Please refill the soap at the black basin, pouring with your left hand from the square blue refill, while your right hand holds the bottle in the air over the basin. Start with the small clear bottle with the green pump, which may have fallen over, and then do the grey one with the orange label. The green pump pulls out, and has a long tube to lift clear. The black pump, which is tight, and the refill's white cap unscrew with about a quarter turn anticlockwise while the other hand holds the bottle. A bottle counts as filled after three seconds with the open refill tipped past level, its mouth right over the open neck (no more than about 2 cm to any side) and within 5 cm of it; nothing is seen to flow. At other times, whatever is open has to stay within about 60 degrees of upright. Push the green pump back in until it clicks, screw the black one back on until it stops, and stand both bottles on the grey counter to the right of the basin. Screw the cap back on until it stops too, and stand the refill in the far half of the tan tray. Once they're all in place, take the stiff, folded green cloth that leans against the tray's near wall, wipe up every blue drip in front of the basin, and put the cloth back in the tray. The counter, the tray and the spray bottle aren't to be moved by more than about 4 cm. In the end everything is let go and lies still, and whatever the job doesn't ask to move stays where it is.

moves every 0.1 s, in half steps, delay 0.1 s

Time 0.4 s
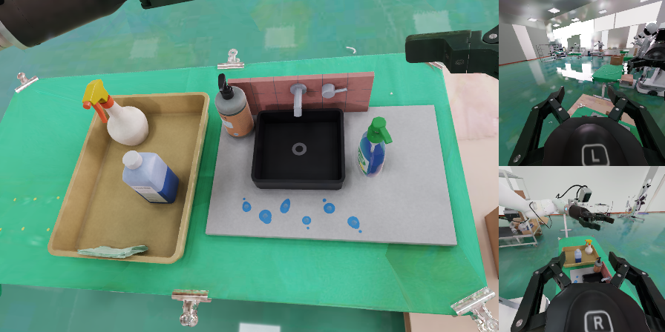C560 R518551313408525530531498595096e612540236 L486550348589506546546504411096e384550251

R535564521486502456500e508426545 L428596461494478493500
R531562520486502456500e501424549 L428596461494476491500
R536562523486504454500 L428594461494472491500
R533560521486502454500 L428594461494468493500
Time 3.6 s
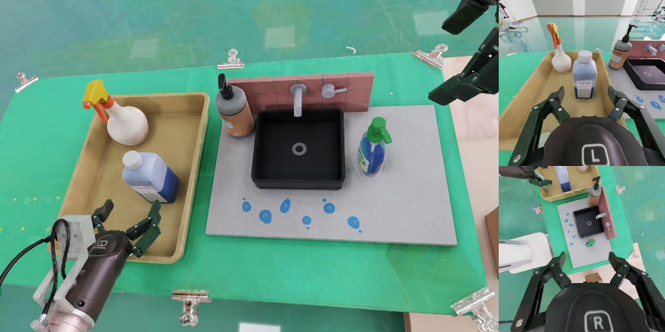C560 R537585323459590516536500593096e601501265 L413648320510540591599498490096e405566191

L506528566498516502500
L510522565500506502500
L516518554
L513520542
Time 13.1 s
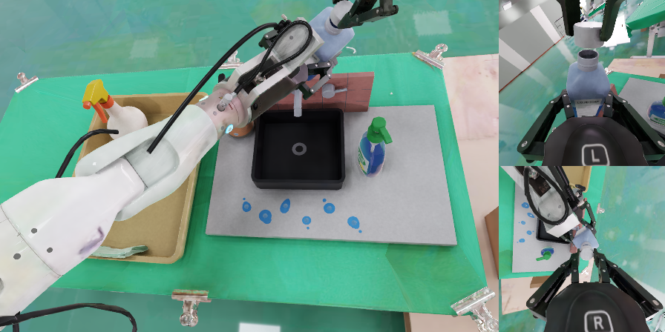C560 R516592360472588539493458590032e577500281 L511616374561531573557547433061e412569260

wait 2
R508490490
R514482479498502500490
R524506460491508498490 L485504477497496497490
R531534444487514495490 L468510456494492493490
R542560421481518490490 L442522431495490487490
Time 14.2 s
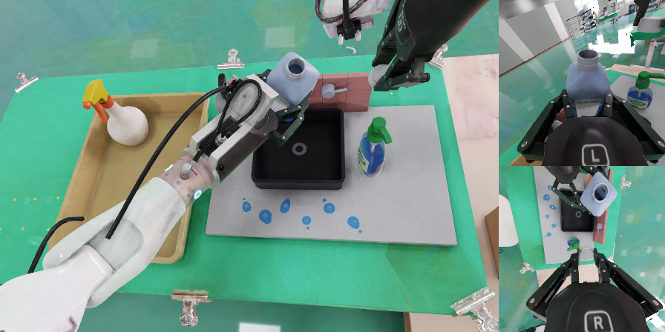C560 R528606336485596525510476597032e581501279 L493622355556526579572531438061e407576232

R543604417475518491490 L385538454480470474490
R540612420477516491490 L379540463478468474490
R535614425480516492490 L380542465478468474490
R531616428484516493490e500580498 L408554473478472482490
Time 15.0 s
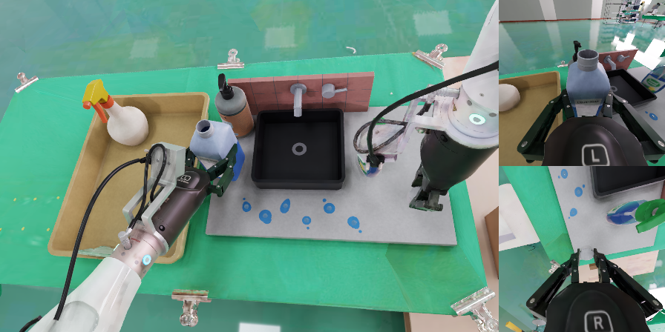C560 R544649307499600503533498594032e582525278 L457645342533537587594498465061e410576210

R507590478 L507542505
R496568493 L505526505
R494556493 L505516503
R495536497 L502506502502502500533
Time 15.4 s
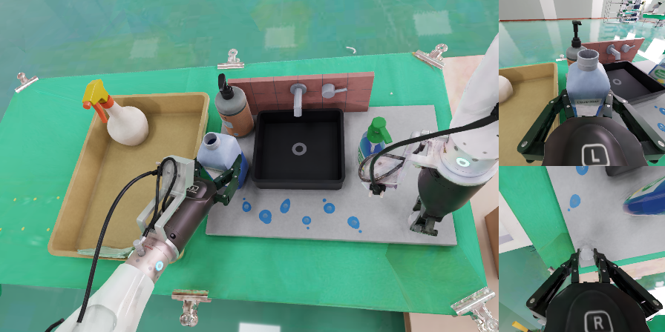C560 R546665303500600501536499593032e580535276 L457654342533537587594498465061e414579214

R495526495 L502504500500502500533
R495514497500500500527e493520495 L502504498498500500528
R495506497500500500527e495514497 L498506498498500502511
R497502495498500500523 L495508497
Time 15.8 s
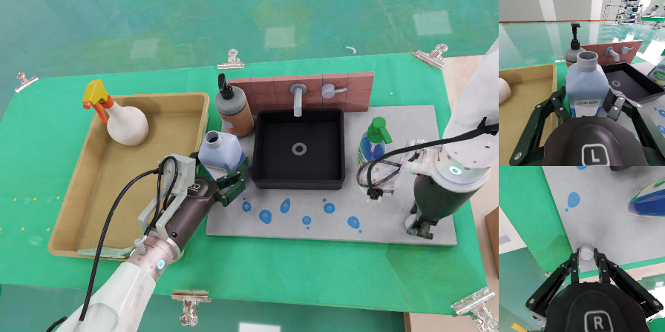C560 R546669303500600501536499593043e579539276 L458653343534535587594497465092e414579215

R497502497498500500507 L497510495
R498502498 L500504498
R495502497 L500504498
R497502497
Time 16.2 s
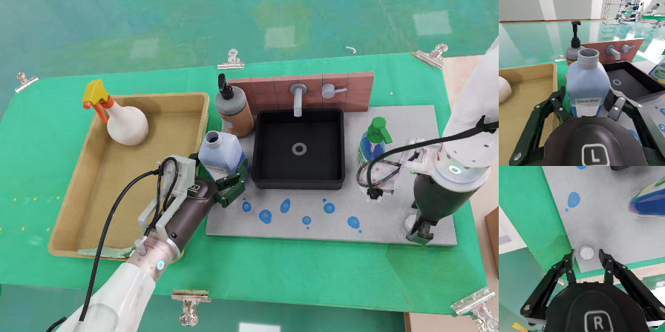C560 R546669303500600500536500593058e578539276 L457654343533536587594498465093e414579215

hold
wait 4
R498476500 L491488479
R498452502 L485476458
R495442515507516513500 L471460435
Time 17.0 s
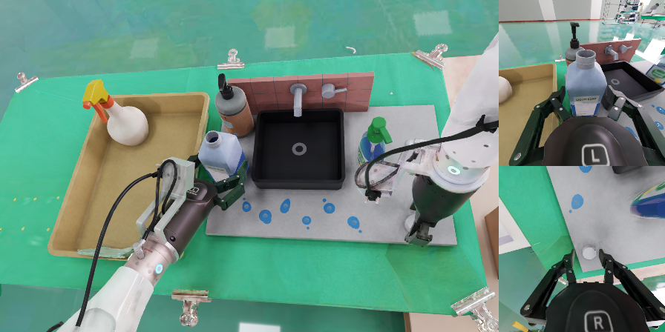C560 R545667302499600500536500593058e580538275 L457652340534536587593498464093e413578211

R491446525510530528500 L466444421500502500500
R495462526506532538500 L478432429502510500500
R498474527503530542500 L490424447504516499500
R496486519504524544506 L506408462507528496500
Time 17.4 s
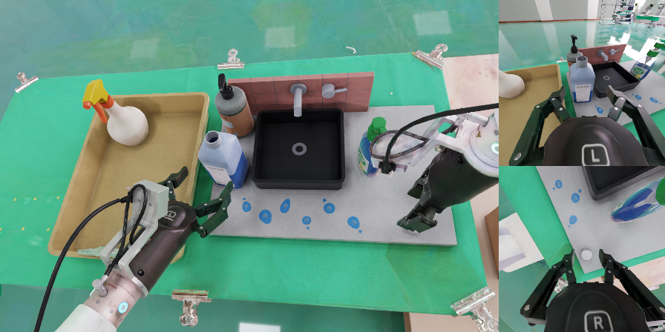C560 R540658306478597506549506587058e593535267 L453641325538536585592498460093e402568200

R499490515504520544506 L513402468509536494500
R501492512508518543508 L521406493505542497491
R499492513513516542505 L531416512500546502491
R501496506521514538506 L535420539502550508484
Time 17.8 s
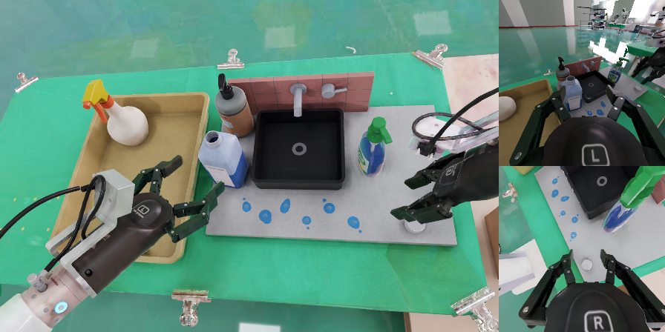C560 R538655310450585515553517583065e603541252 L457623321560532573578496438088e384554209

R501496506524516536500 L537432547500550510489
R505500503525520529507 L530442551504546507484
R503498503528522526505 L529448547505544505489
R500498502531524520507 L526462535504536501487
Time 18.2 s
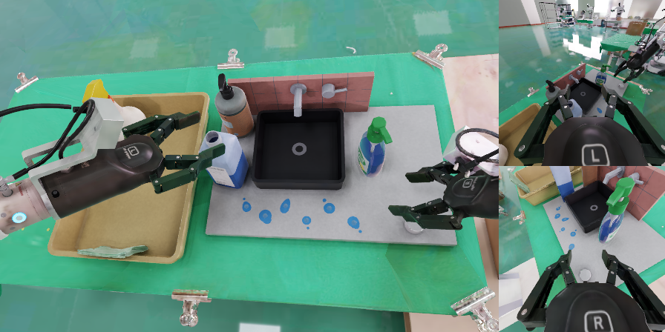C560 R536653313434566536557513581072e605553234 L464610330580535549554498416070e376543237

R501500504530528516505 L524466527504528499492
R497498503529532510507 L518484508500516500495
R495500503528536506505 L509488504502506500500
R492498500523538501500
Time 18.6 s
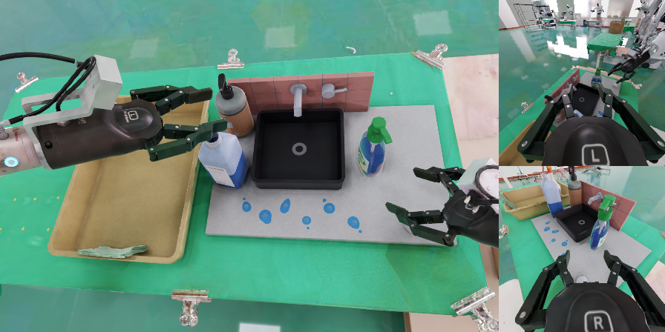C560 R537652316439548563571498570079e599564212 L467605334586535537539500408061e381544253

R493498504516542500500
R490494508512546499500 L504496501
R488496511507548503500 L504496501
R481490515502550510500
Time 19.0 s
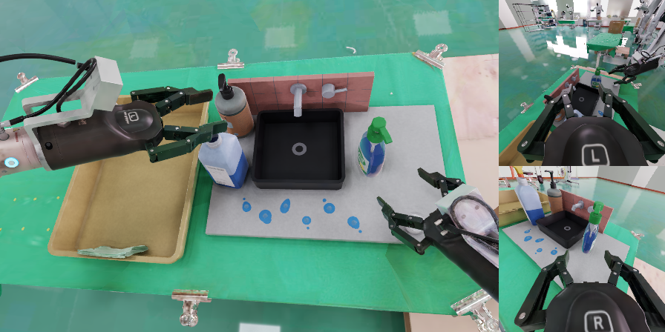C560 R536651318462540583588489546081e580574191 L467605334586535537539500408060e381544253

R482488520502550516500
R480486519504540520500
R483488516507532521500
R490492510505518513500
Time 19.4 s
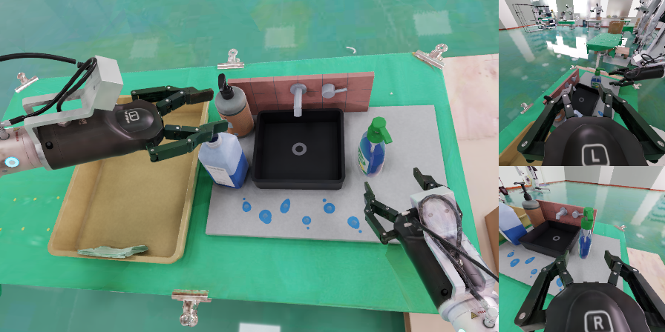C560 R533649321485535592598496518081e552580181 L467605334586534537539500408060e381545253

R497496507500510510500
R499498504499504506500
R501494504
R500496502
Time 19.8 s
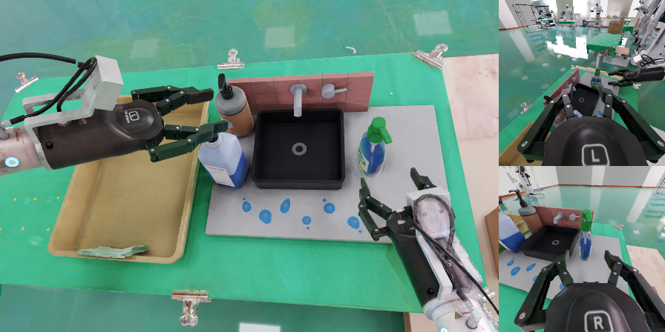C560 R532649322488534593599500512081e549580181 L467605334587534536539500408060e381545253

R501496504
R501496504
R500496502
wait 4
R497510525
R493520551
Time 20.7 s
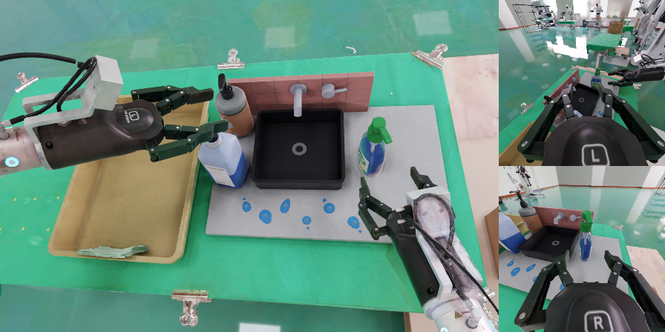C560 R532649323488534593599500512081e549581183 L467605334587534537539500408060e381545253

R489524570500500502495
R486526575500500502495
R488520566
R490514556
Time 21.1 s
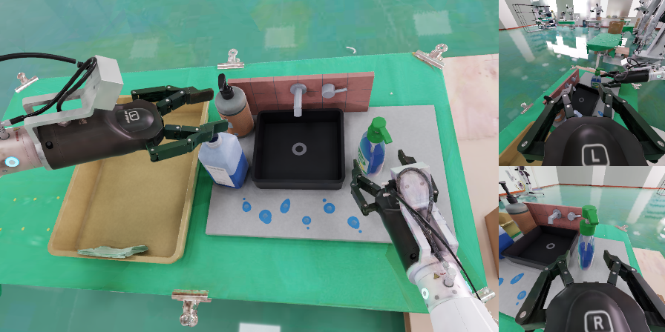C560 R530654335488534593599499513077e551585195 L467605334587534537539500408060e381545253

R493512541
R494506530
R497504515500500502460
R497502505500500502460
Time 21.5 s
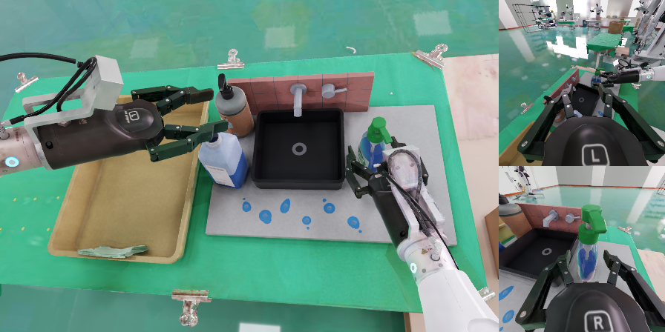C560 R529656343488534593599500512072e552586204 L467605334587534537539500408060e381545253

R500502500500500500460
R500500500500500500460
R500500500498500500462
R500502500498500500465
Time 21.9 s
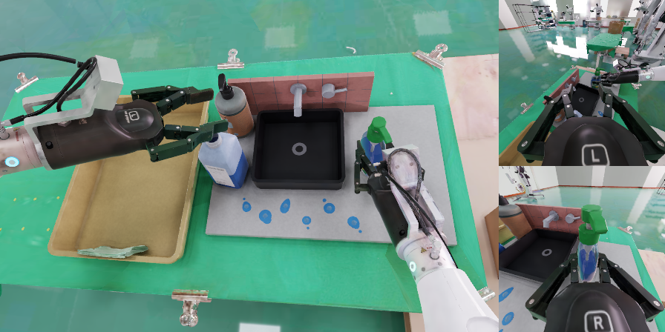C560 R529656343488534593599501512036e552586205 L467605334587534537539500408060e381545253

R500502500500500500465
R500500500500500500465
hold
hold
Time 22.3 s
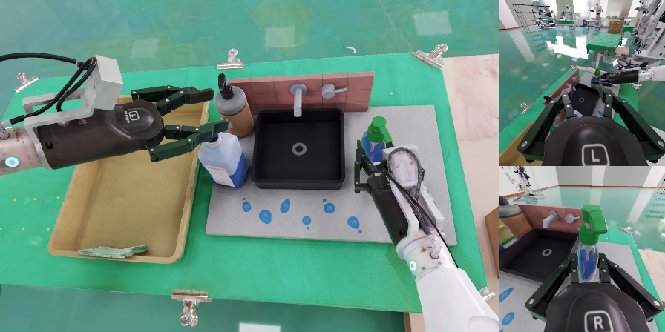C560 R529656343488534593599501512036e552586205 L467605334587534537539500408060e381545253

hold
hold
R500478498500494500490 L518512506
R500454498502488500490 L536524513502500500500
R497430503503482497490 L552536515504502501500
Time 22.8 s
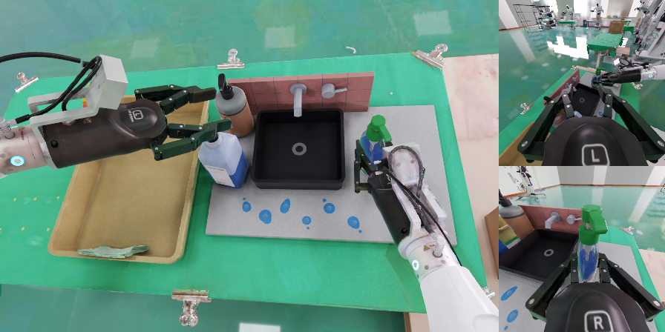C560 R529653343485534593599501515036e555586204 L470606336586534537539500408060e382546254

R486424501502478498490 L559542518504502501500
R457440508502478498490 L553536517
R433466513502478498490 L542528513502500502500
R402478520502476500490 L520516508
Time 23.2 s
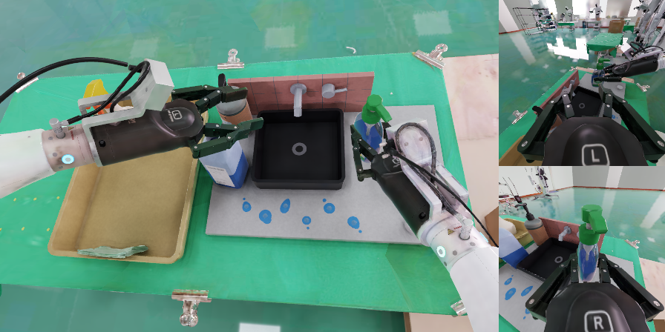C560 R522641344473533590596500529036e566584203 L480613339587533537539503408060e388552257

R391476526504476499490 L506508499
R391480524502478500490 L497506497
R395480523502480502490 L497506497
R417482522502484502490 L499506496
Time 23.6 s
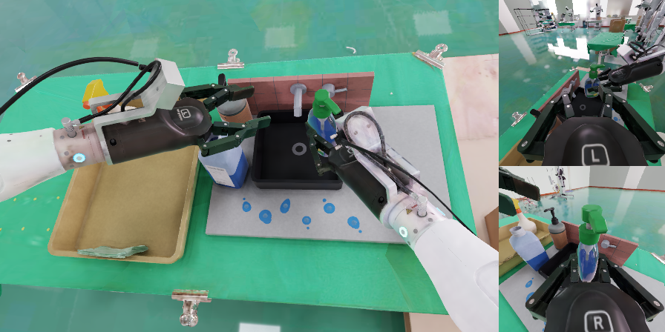C560 R502639347459533585590500544036e567584213 L482614340586533538539504408060e389553258

R434484519502488500490 L499504496
R464488512502494500490 L499504496
R482492504 L500502498
R497496503
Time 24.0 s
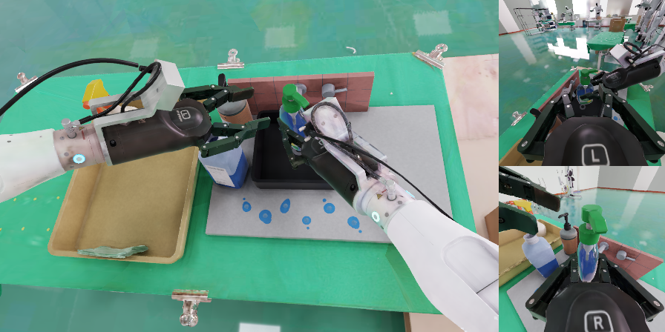C560 R491637350453533582587500550036e566584220 L482614340586534538539504408060e389553258

R497492503
R495492503
R497492503
R497492503
R497494503
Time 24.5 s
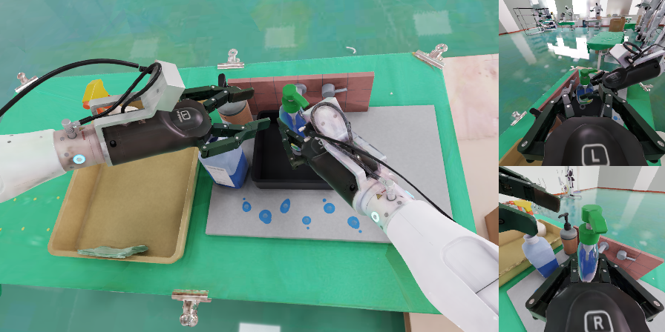C560 R491637350453532582587500550036e566584220 L482615340586534537539504408060e389553258

R498496500
hold
hold
hold
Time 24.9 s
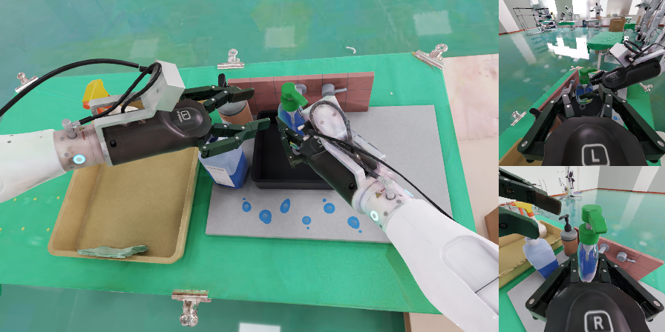C560 R491636350453532582587500550036e566584221 L482615340586534537539504408060e390554258

hold
L525510511500496500500
L548522524498490500500
L557526524498490498500
L551524526498490498500
L539518518
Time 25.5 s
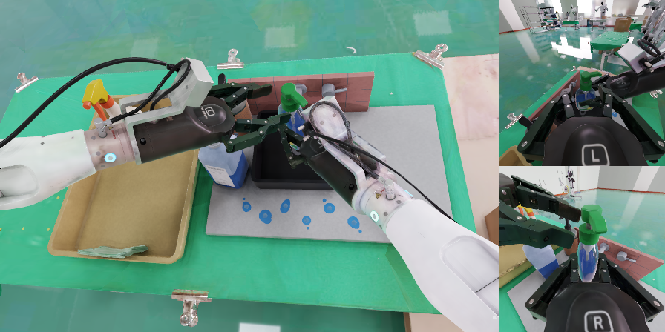C560 R491636350453532582587500550036e566584220 L491618344584534542544502410060e392557258

L527514512
L510508508500500502460
L503500505500500502460
L499500504500500500460
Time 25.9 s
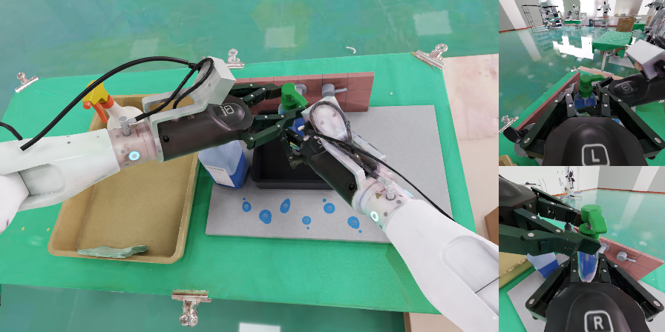C560 R491636350453532582587500550036e566584220 L496621346584534543545502411041e396559259

L496502501500500500469
L498500502500500500469
L498500502500500500469
hold
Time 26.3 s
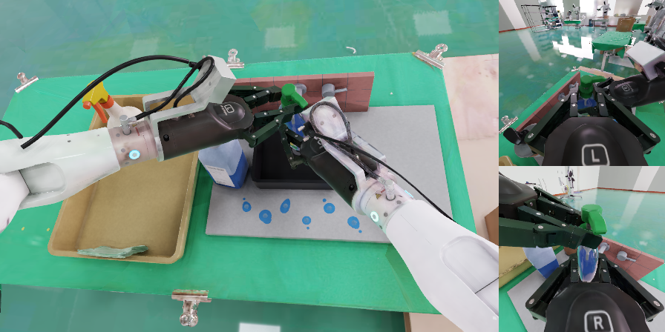C560 R491637350453532582587500550036e566584220 L496621346584534543545502411032e396559259

hold
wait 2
L498488500
L500476500
L498462498
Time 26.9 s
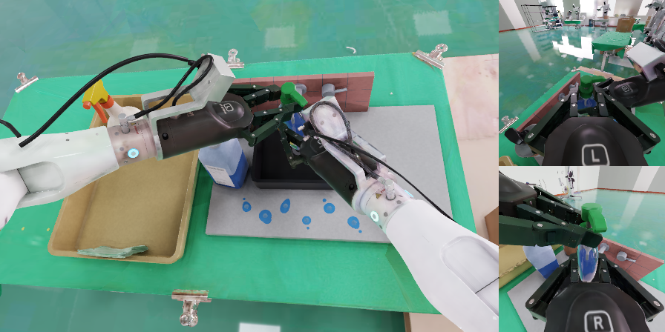C560 R491636350453532582587500550036e566584220 L496619346584534543545501411032e395558259

R502508500 L500454498
R504512499 L500434498
R500504498 L496424499
R498496500 L496418501
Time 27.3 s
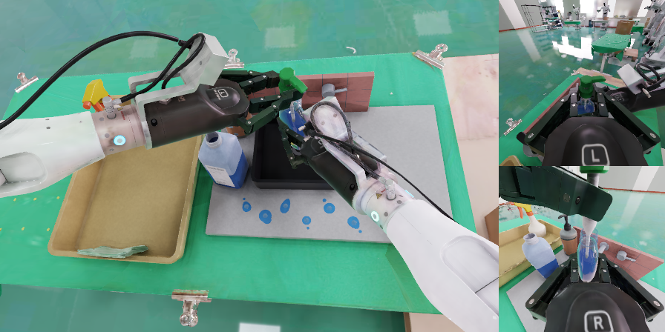C560 R491637350453532582587500550036e566584221 L496608346584534543545501411032e389552258

R498496500 L498420498
L496432499
L496446499
L498474498
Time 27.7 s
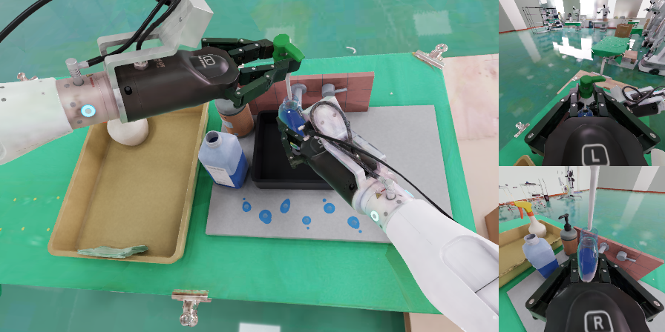C560 R491637350453532582587500550036e566584221 L496593346584534543545501411032e383543259

L498492498
hold
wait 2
L495496495498502502490
L490490492
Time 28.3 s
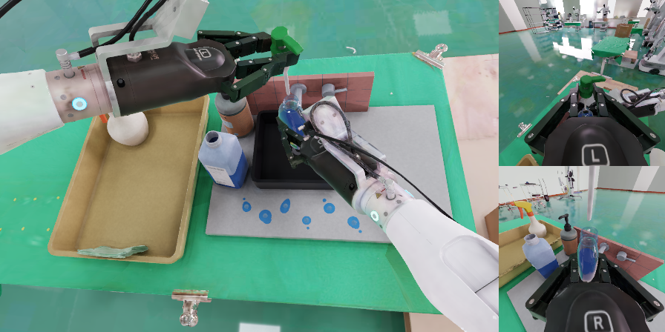C560 R491636350453532582587500550036e566584221 L495591345584534543545501411032e381540259

L468506485496506511490
L449530472492508520490
L424552463490508531490
L412564454487510536490
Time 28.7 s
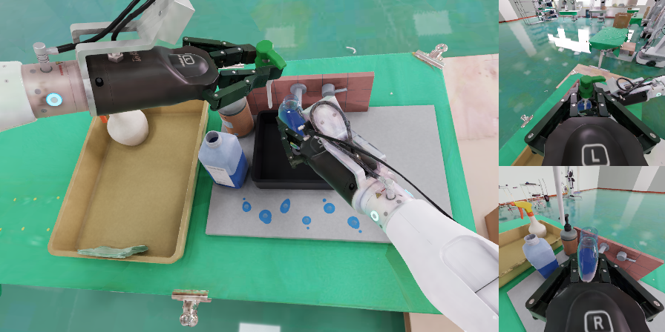C560 R491636350453532582587500550036e566584221 L488595341581545537541502409032e379534259

L403568450486510540490
L399568451484510540490
L399570449485510542490
L399570449485510542490
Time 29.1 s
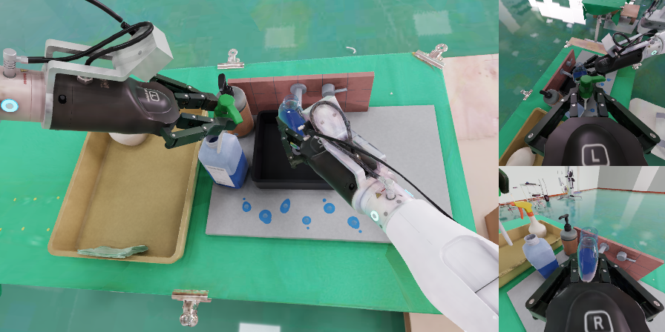C560 R491636350453532582587500550036e566584221 L468609331567569526535501406032e376524260

L399570453485510542490
L401572458483508543490
L403570470485506544490
L405568478488506546490
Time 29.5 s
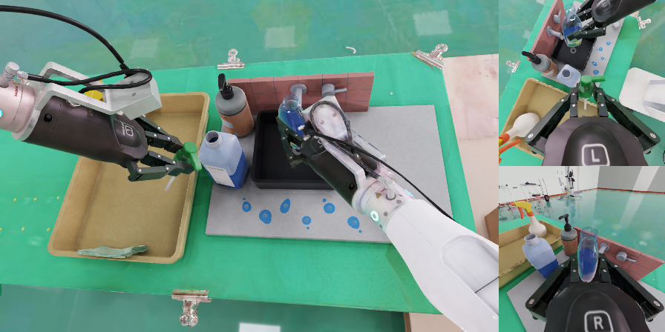C560 R491636350453532582587500550036e566584221 L447624321544589513530499405032e379520265

L409566487490506547490
L410566493492506547490
L412566499496506548490
L408568500498506548490
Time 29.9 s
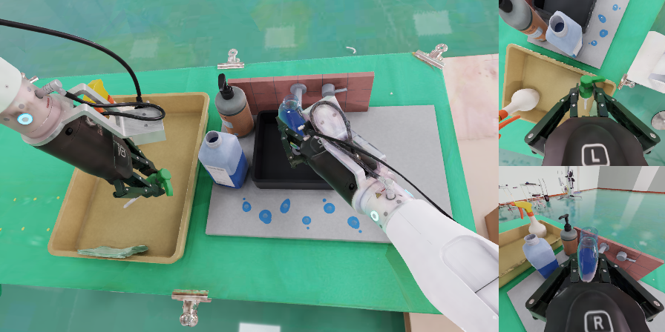C560 R491636350453532582587500550036e566584221 L427637319512599506528502404032e386521275

L407570498496508546490
L403572495492508547490e573536551
L413574497491508543490e583546549
L424578498490506537490
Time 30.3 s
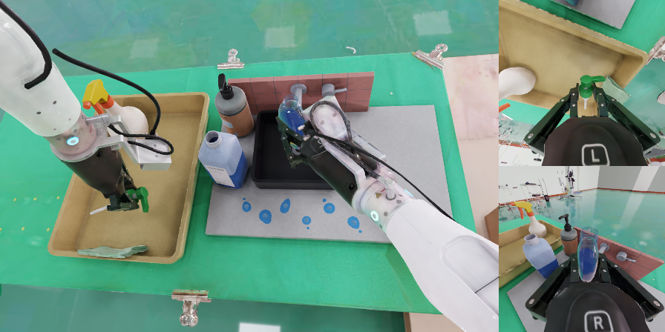C560 R491636350453532582587500550036e566584221 L407652319479598502522507403032e398528284

L455578500493502522490
L485574499496502509490
L500560500
L502548500
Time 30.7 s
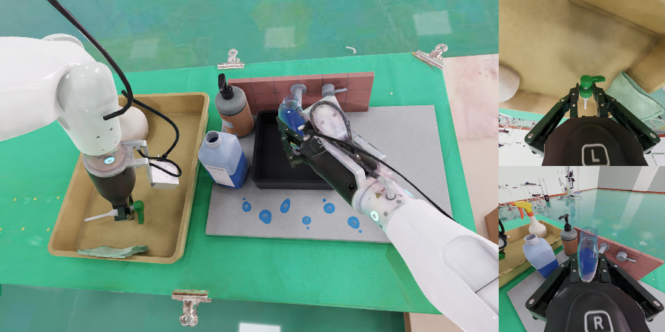C560 R491636350453532582587500550036e566584221 L399667318466594498519506402032e411538288

L502532502
L502522500
L502510502500500500524
L504506499500500500524
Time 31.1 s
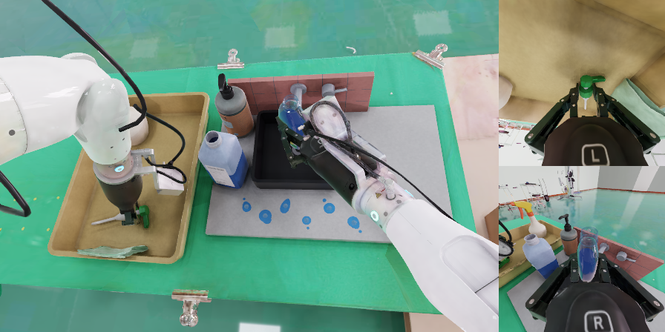C560 R491636350453532582587500550036e566584221 L399672319465594498519506402032e415542288

L505506497500500500521
L505504495500500500507
L505504497
L503504497
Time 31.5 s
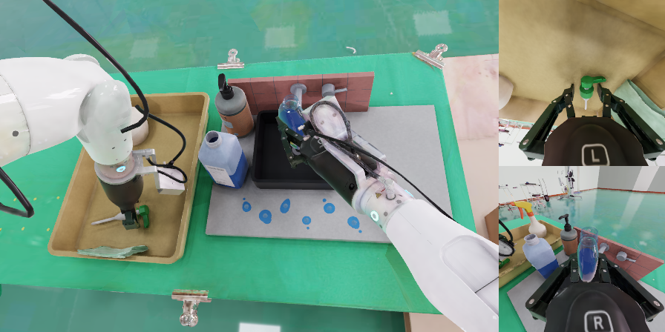C560 R491636350453532582587500550036e566584221 L399673319465594499519506402054e415543288

L503502497
L503502495
L503502495
L503502497
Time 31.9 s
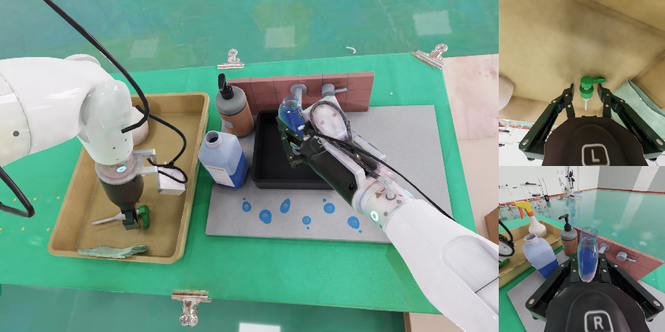C560 R491636350453532582587500550036e566584221 L399673319465594499519506402055e415542288

L502502498
L502502498
L502502498
L502502498
L502502498
L502502498
L502502498
L502502498
L502502498
L502502498
L502502498
L512478497
L520452498
L535432509512492487500
L545428510523484474500
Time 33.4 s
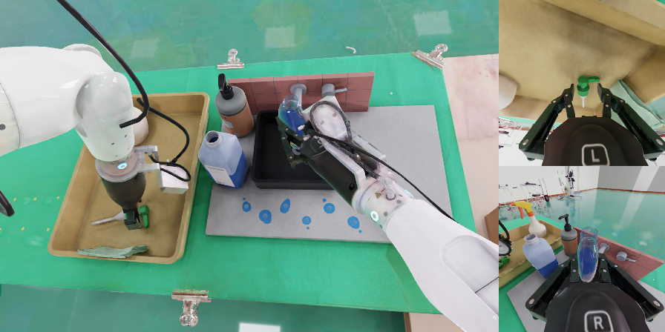C560 R491636350453532582587500550036e566584221 L404668318468595499521506402055e412539288

L543444511521476467500
L544464513518472459500
L543474511510472455511
L538478504506476454511
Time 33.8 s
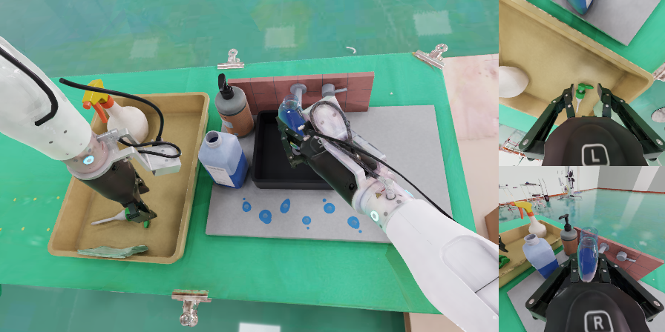C560 R491636350453532582587500550036e566584221 L415659319493599508539510408056e393530278

L537480508508480453515
L530482506512482454509
L526482507517484455512
L522484505520484459509
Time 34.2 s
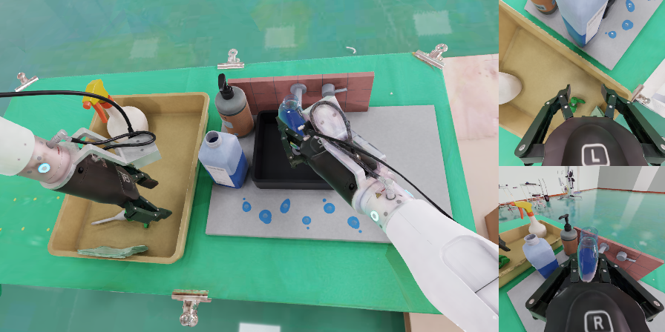C560 R491636350453532582587500550036e566584221 L424655319526595516550501413073e380529263

L520484508526482461513
L520486506529482465509
L515486505530478471512
L520486506533474472508
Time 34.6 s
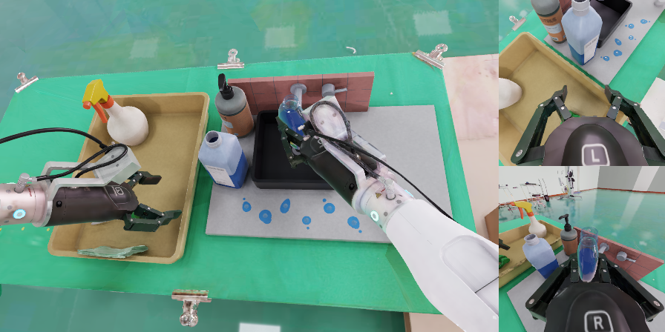C560 R491636350453532582587500550036e566584221 L430652320548580537557504418087e374534244

L523486501531468475508
L531486501532464477505
L536486498528460477500
L543482501526458478500
